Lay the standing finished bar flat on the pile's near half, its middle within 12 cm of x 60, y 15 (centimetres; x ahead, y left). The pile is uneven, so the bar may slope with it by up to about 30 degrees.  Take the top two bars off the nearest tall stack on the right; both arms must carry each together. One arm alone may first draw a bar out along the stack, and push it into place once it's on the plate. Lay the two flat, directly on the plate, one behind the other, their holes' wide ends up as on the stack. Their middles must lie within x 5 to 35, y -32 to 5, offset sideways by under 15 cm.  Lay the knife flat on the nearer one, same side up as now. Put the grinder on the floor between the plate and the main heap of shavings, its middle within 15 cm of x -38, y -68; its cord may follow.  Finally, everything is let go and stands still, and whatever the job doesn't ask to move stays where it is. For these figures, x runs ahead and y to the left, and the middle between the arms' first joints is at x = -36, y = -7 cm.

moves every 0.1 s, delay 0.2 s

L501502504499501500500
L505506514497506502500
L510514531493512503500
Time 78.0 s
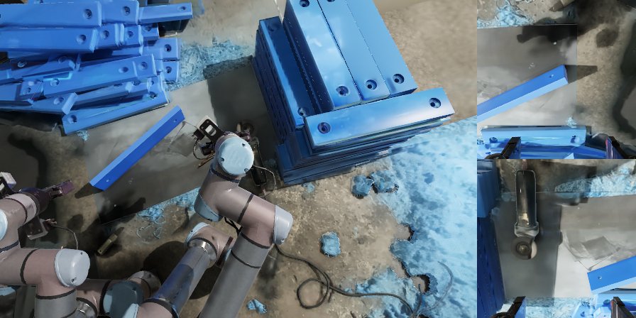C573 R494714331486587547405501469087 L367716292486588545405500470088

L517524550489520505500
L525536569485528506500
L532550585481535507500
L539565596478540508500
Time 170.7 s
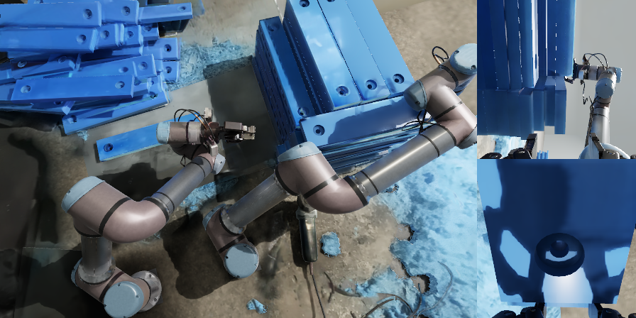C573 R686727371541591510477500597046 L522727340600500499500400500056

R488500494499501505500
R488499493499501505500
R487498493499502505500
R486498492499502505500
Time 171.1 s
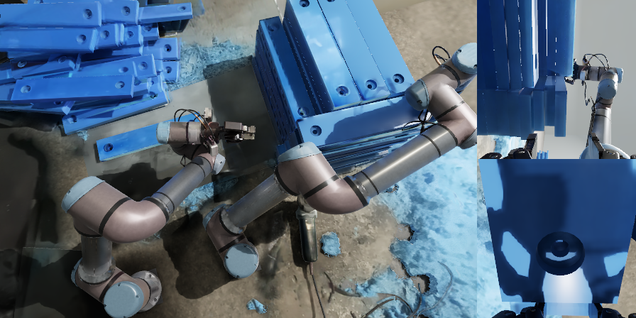C573 R683728369537592509478500598046 L522727340600500499500400500056

R485498491499502506500
R485498490499502506500
R485498489499502506500
R485498489499503506500
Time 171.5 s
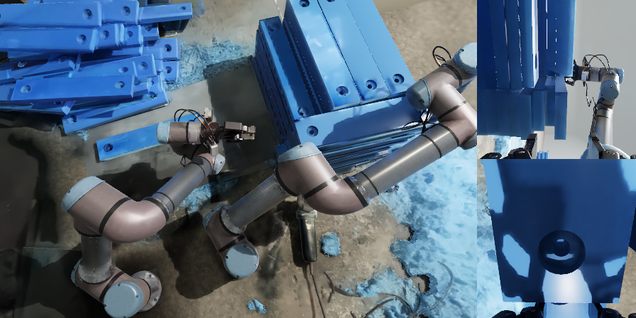C573 R681728367533594507479500598046 L522727340600500499500400500056

R485498488499503506500
R485498488499503506500
R484497488499503505500
R484497487499504505500
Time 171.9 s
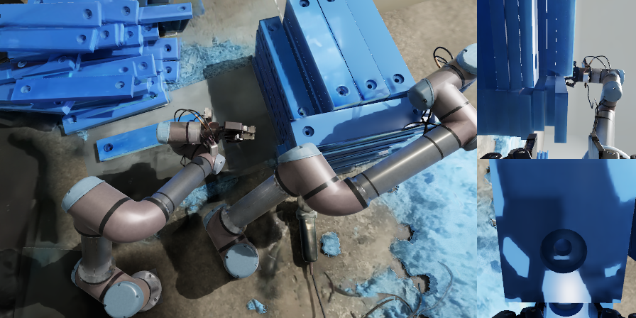C573 R677728365528596506482500598046 L522727340600500499500400500056

R484497486499504505500
R483498485499505506500
R482498484499505506500
R482499483499505506500
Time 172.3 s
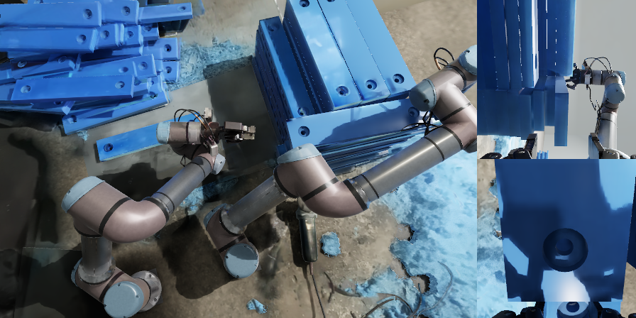C573 R674728362524597504485500599046 L522727340600500499500400500056

R482499482499505506500
R482499482499506506500
R482499481499506506500
R482499481500506506500
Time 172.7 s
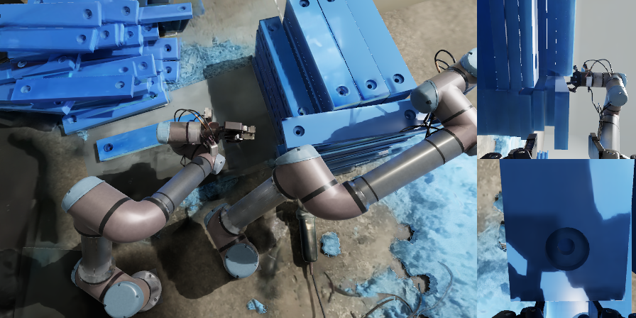C573 R670728358520598502489500599046 L522727340600500499500400500056

R481498481500506506500
R481498481500506505500
R482498482500506505500
R486499486500505504500
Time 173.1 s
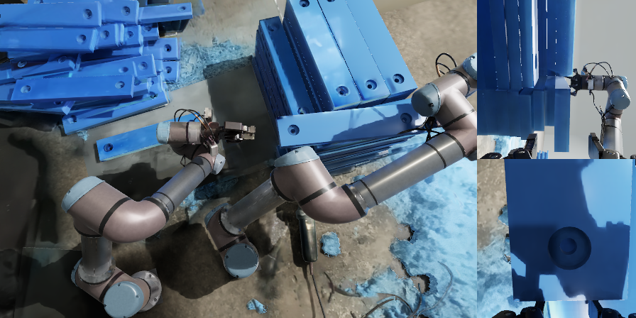C573 R666728353515599501494500600046 L522727340600500499500400500056

R487498486500505503500
R487499487500505503500
R488499488500504503500
R488499488500504503500
